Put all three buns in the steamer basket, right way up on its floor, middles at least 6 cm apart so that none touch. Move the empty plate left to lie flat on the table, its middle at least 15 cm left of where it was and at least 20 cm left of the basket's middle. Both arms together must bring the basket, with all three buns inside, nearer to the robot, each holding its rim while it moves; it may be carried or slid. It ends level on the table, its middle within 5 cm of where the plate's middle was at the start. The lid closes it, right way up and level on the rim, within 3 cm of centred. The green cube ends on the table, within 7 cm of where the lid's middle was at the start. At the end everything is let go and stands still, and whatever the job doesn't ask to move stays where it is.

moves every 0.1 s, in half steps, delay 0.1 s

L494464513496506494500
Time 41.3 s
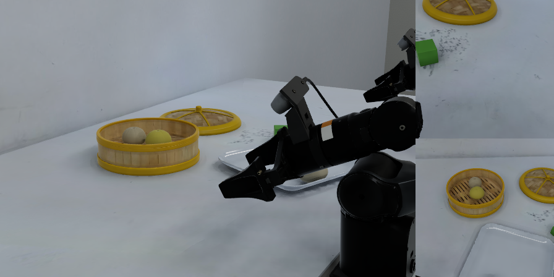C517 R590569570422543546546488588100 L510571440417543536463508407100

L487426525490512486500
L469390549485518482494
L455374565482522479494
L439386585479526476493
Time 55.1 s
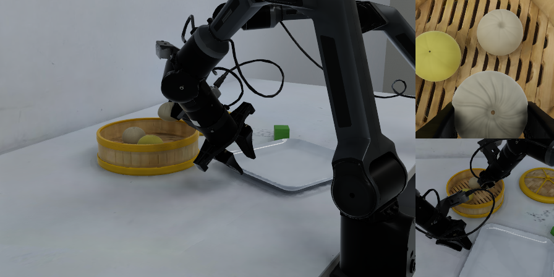C517 R480576541453588490478500597047 L515589499546578542439562451030

R496486499 L496498505
R496488499 L497500503
R496490499
R497490501
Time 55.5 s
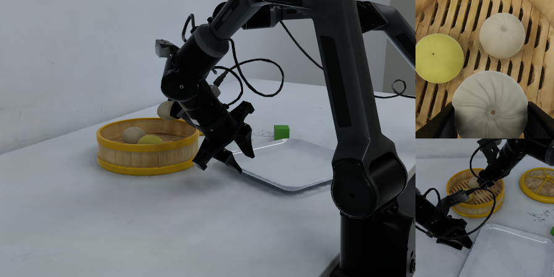C517 R480575540452587489477500597047 L515588500545579543439562451030

R498492499
R500494500
hold
hold
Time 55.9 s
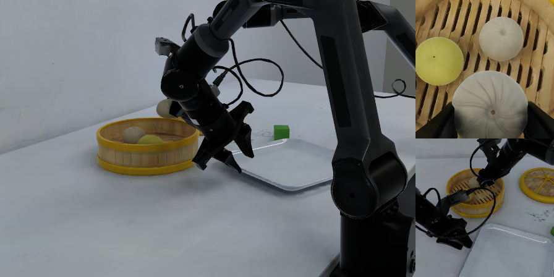C517 R479574540451587489477500597047 L515588500545579543439562451030

hold
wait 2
R502520494501500496504 L503514503
R503540491501500492500 L508528507
R501554490501502492500 L511538510
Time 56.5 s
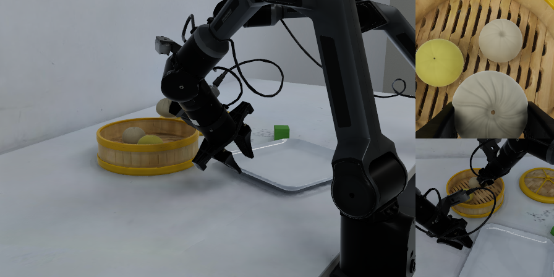C517 R479574540451586489477499597047 L514589500544579543439562450030

R500568487501502492500 L518544508
R498572487501500492500 L524536510
R498570489500500494500 L528526512
R497564490 L530514512
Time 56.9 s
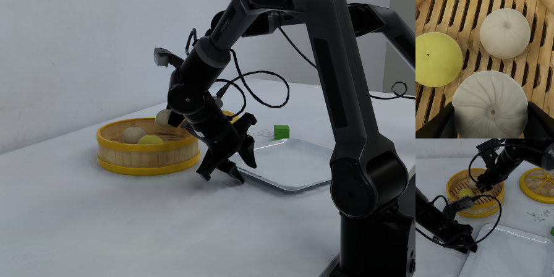C517 R479581539453587489478500598047 L517595503544579543439562450030

R497562490 L530508512
R501548492 L524508504
R503534492 L516508497
R503524492501498496518 L509508492498500499494
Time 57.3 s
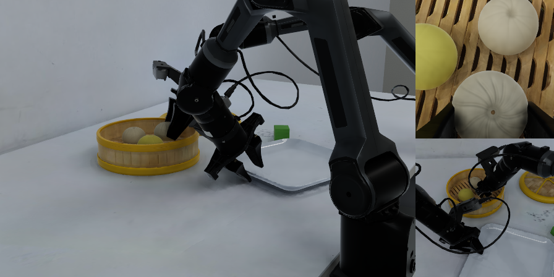C517 R478587539453587489479500598047 L520595506544578544438562452030

R503522492501498496518 L509508492496500499494
R503522491501498496510 L509506492498500499488
R504522493 L507504492499500497488
R504518493 L504504493499500497489
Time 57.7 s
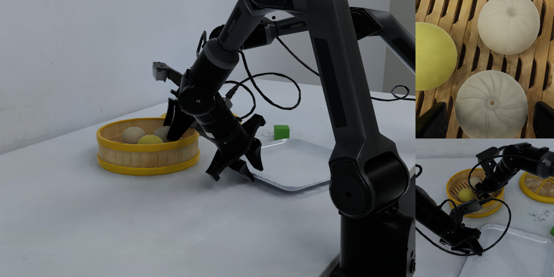C517 R478587539453588489479500598063 L520596506544579543438561451017

R504514495 L503500497500500500492
R501508496 L501498498500500500494
R503504499 L500498500500502500495
L500498500500502500495
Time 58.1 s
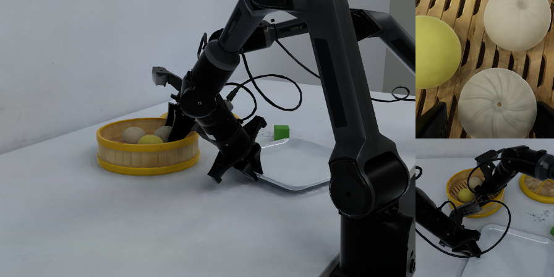C517 R478589538454588489478501598063 L521596505544579543439561450008

L500498500500502500495
L500498500500502500504
hold
hold
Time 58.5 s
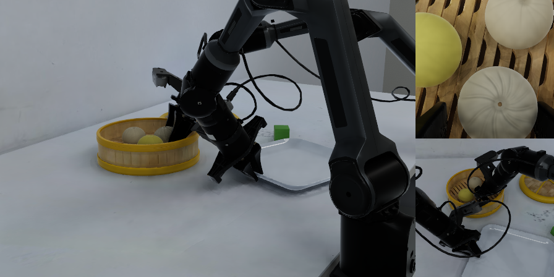C517 R479590538454588489478501598063 L521596505544579543439562450008

hold
hold
hold
hold
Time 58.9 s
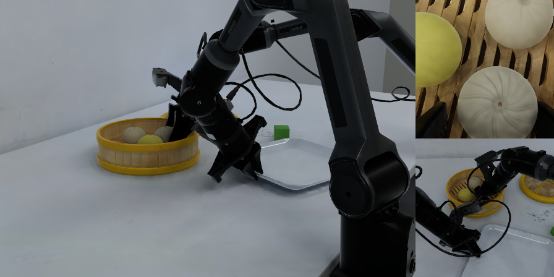C517 R479590538454588489478501598063 L521596505544579543439562450008

hold
R502478501 L493496478501494498500
R504460501 L487492458503488499500
R508426507499506504500 L480490428503480497500
R511398512499512508500 L471486410505474497500
R507412530497536509494 L466490395505468497500
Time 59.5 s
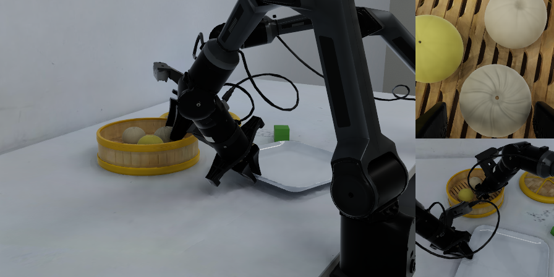C517 R480585539454588490479500598063 L519595497543578546443563447008

R505442548495558509494 L465492387503466499500
R505476559492572504488 L464496382502464501500
R503496565492578504491 L465498380502464501500
R501498559492574504490 L465500378501464503500
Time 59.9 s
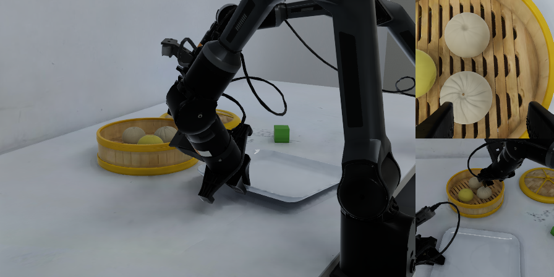C517 R480576546449586504509501600052 L513593479534576555455565438007

R502498556492570504494 L468502377499464502504
R502502545495556503494 L470504378499464502500
R502506537496546501500 L472504378499464502500
R503508522499528497500 L475508388499466504500
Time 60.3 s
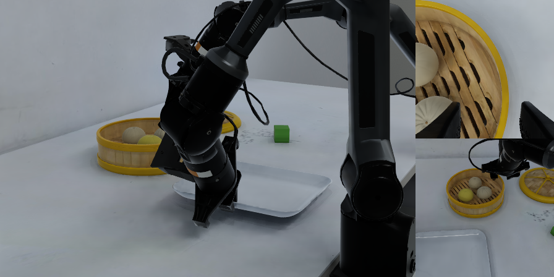C517 R480575554451585519544505590042 L507593458521575562470565431006

R502506511499514497500 L478510397497470503500
R503504503499506497500 L483510420497476501500
R502504501 L485512438497480501500
R502504501 L489510463497488501500
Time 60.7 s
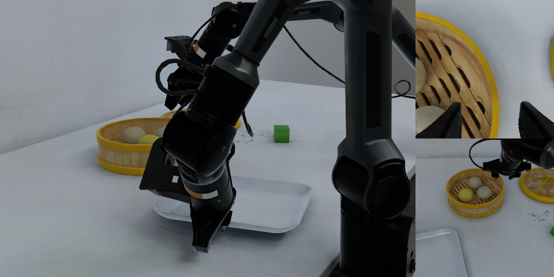C517 R480575556453585523551505586041 L503593443510575565481566427006

R501504503 L493508478497494501500
L493508489
L492508491
L492506491
